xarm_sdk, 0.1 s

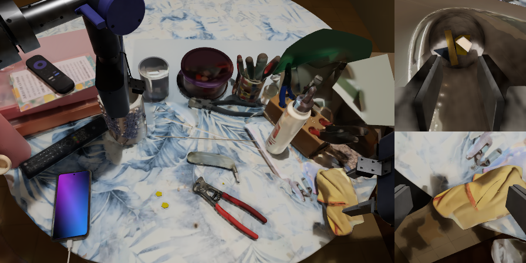R 351 -201 150, 7 12 -99, 89 -45 0, 72. L 591 249 94, 0 0 -100, -100 -9 0, 26. Camera 212 146 618, 51 -11 -85, -8 -99 8
right.set_servo_cartesian([351.3, -200.8, 150.1, 179.8, -8.0, 63.5])
right.set_gripper_position(684)
left.set_servo_cartesian([590.6, 249.2, 94.4, 179.7, -0.2, -85.0])
left.set_gripper_position(246)

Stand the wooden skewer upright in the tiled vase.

right.set_servo_cartesian([351.2, -200.6, 150.0, 179.8, -7.9, 63.5])
right.set_gripper_position(674)
left.set_servo_cartesian([590.2, 249.3, 106.1, 179.7, -0.2, -85.0])
left.set_gripper_position(231)
